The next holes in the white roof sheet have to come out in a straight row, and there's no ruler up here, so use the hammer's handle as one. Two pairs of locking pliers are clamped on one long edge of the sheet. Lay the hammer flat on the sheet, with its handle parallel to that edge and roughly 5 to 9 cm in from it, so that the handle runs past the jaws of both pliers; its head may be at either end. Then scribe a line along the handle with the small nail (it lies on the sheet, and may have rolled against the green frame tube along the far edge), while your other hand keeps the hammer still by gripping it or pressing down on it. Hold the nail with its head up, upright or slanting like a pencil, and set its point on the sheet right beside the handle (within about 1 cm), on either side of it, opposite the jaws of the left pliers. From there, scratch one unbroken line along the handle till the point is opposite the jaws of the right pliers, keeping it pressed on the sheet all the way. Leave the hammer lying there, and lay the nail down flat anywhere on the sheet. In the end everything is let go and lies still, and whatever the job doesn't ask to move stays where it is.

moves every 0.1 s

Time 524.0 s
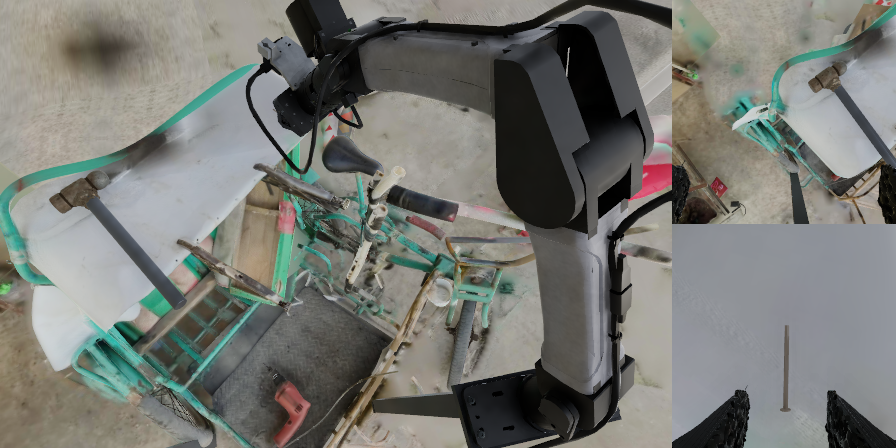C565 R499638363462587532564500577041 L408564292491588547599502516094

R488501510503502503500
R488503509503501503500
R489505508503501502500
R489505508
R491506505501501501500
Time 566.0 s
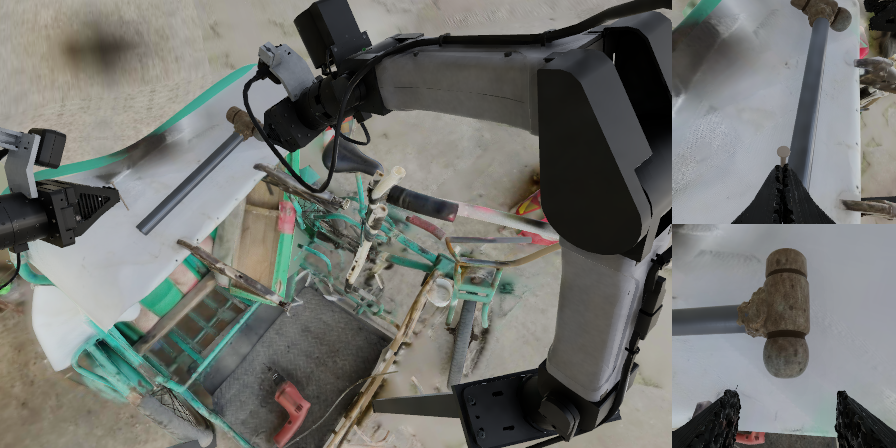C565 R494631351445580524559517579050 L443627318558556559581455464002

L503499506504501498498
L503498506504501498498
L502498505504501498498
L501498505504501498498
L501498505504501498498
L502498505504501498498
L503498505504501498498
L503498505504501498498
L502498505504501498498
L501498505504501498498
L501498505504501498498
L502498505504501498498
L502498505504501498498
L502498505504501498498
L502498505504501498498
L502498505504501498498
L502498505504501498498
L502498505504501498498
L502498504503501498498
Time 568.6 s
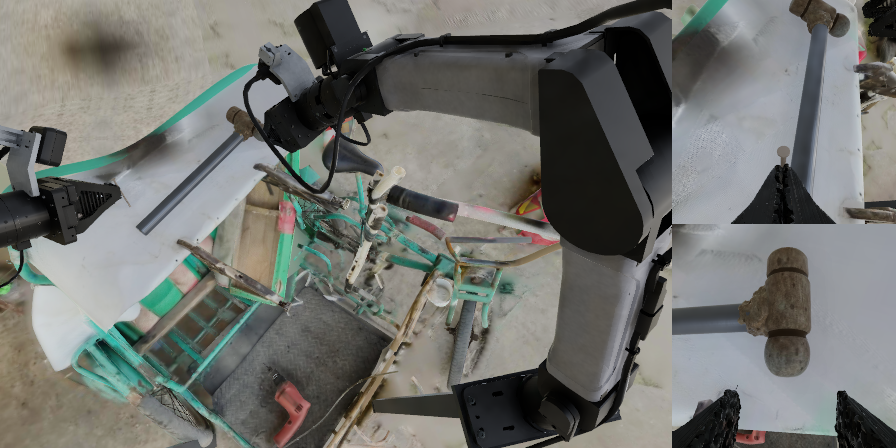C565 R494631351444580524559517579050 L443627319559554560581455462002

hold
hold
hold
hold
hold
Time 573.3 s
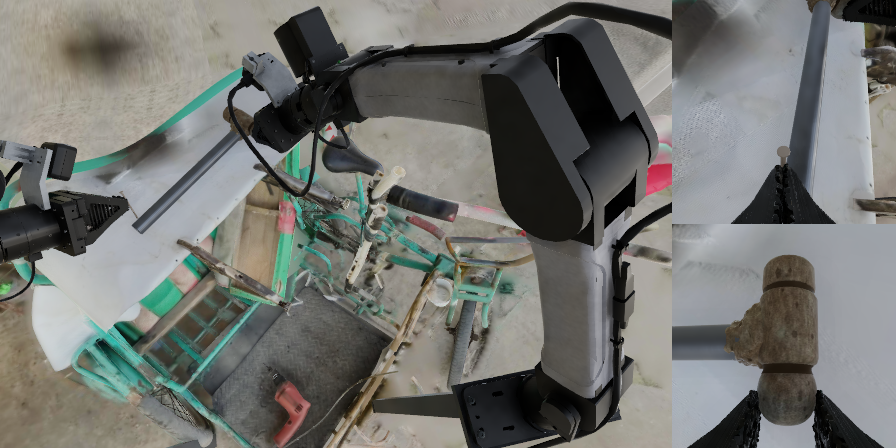C565 R488638354444579524558517580029 L444632317560554559580452463002

L503508501
L505509500
L506509498
L507508497
L508507497
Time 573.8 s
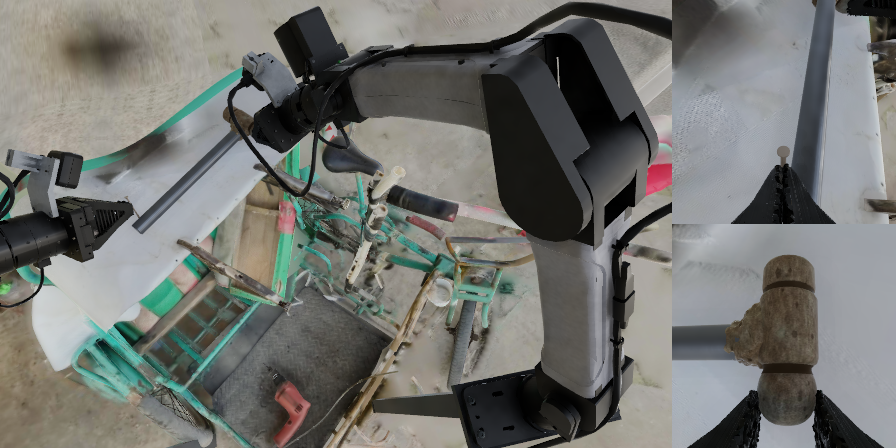C565 R488638354444579524558517580029 L445635317559553561580454462002

L506514493496499501498
L505521488492498501498
L504522487490498501498
L503526483487497501498
L503531480484497502498
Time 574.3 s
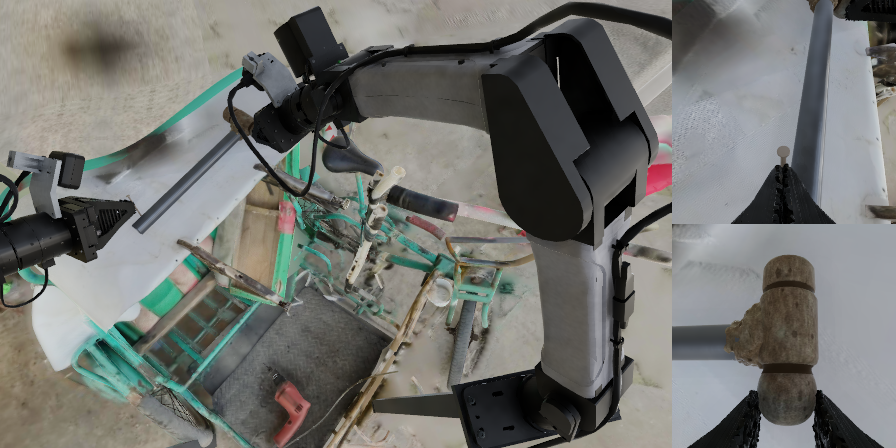C565 R488638354444579524558517580029 L446635317559551563580455461002

L502531480484497502498
L503531484485497503498
L504532487485497503498
L504532486485497503498
L503530488485497503498
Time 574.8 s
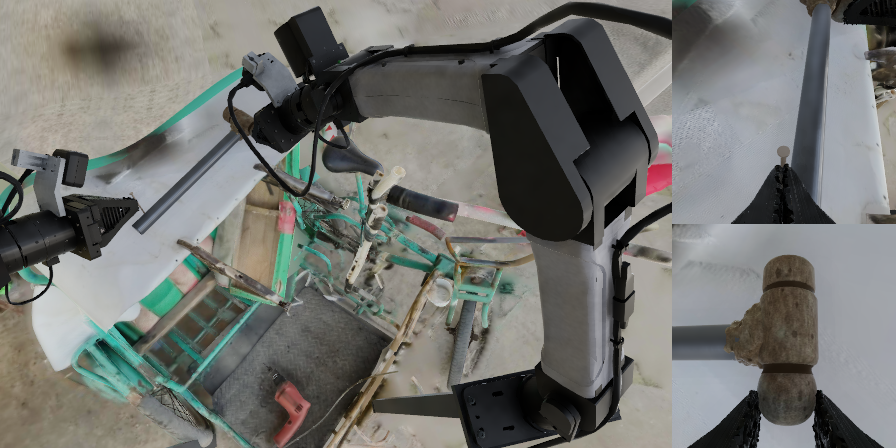C565 R488638354444579524558517580029 L446635318559550563580455461002

L501529488485497503498
L501528491485497503498
L501527492486497503498
L500527491486496503498
L499527489486496503498
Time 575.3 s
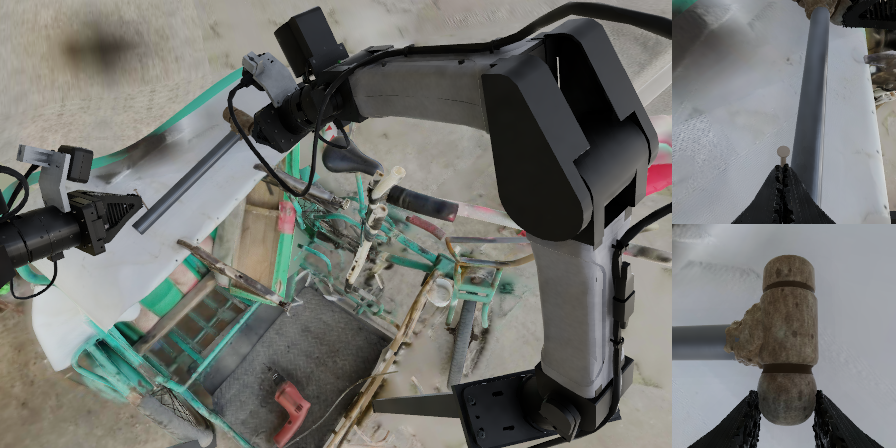C565 R488638354444579524558517580029 L448635320559550563580455460002

L498527488486496503498
L498527488486496504498
L498527488486496504498
L498527488486496504498
L498527488486496504498
L498527488486496504498
L498527488486496504498
L501520495488497504498
L505514503490498504498
L507515505490498504498
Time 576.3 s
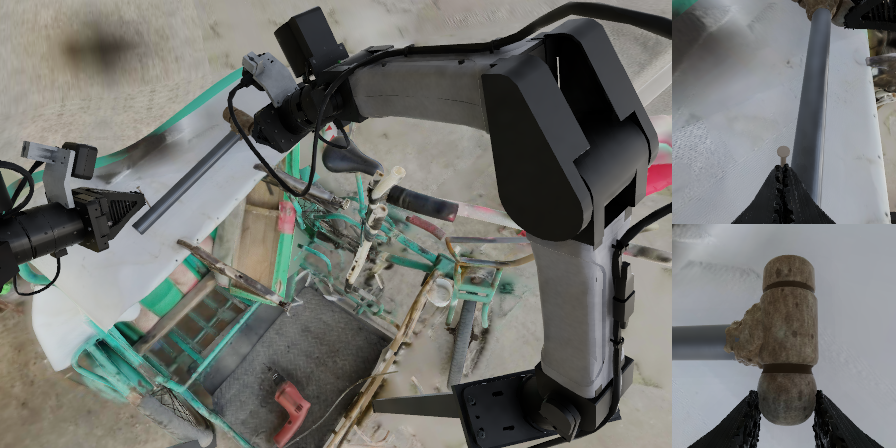C565 R488638354444579524558517580029 L448635321559551562580456461002

L506516506491497503498
L506517504490497502498
L506517504490497502498
L506518504491497502498
L506518504491497502498
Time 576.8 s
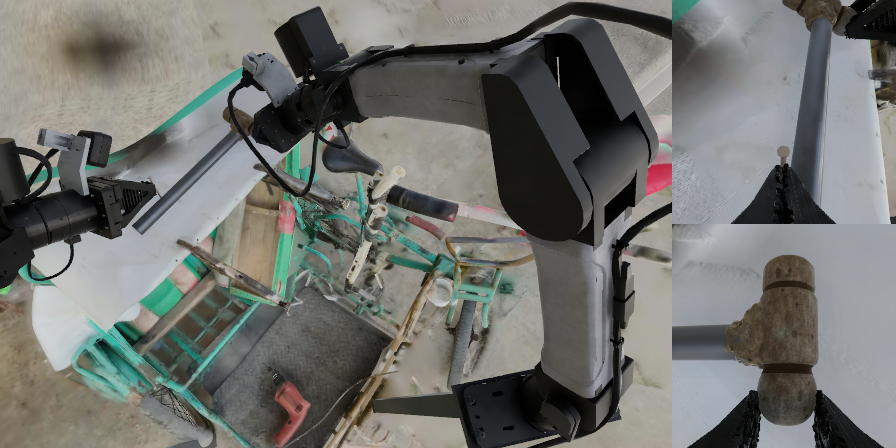C565 R488638354444579524558517580029 L451635325559552562581455461002

L506518504491497503498
L506518505491497503498
L506519504491497503498
L506519504490497503498
L506520504490497503498
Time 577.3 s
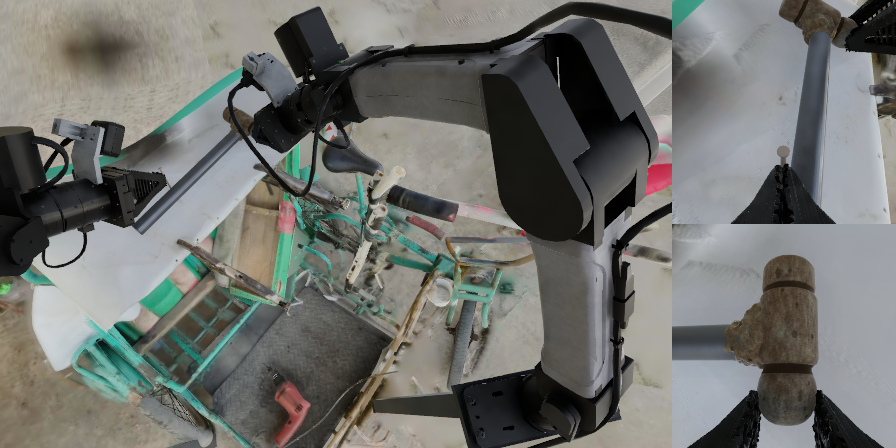C565 R488638354444579524558517580029 L454635329559552562581455461002

L506520504490497503498
L505521503490497503498
L505522502489497503498
L505522502489497503498
L505524501489497503498
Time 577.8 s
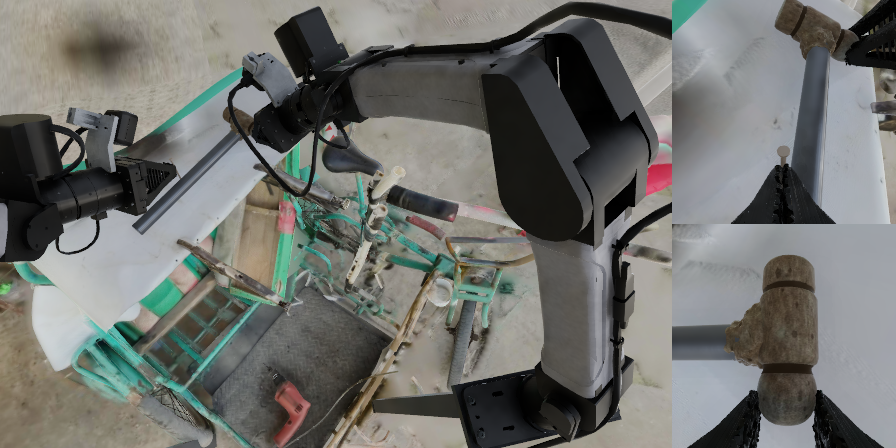C565 R488638354444579524558517580029 L458635334559553561580455461002

L505525500488497503498
L505526499488497503498
L505527499487497504498
L505527498487497504498
L505529498486497504498
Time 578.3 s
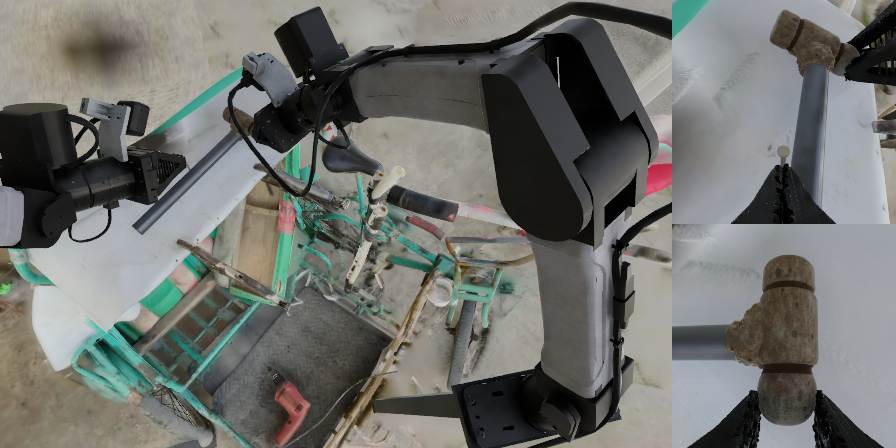C565 R488638354444579524558517580029 L461635338559552561580455461002

L505530496485497504498
L505530496486497504498
L505531496486497504498
L505531496486497504498
L505531497486497505498
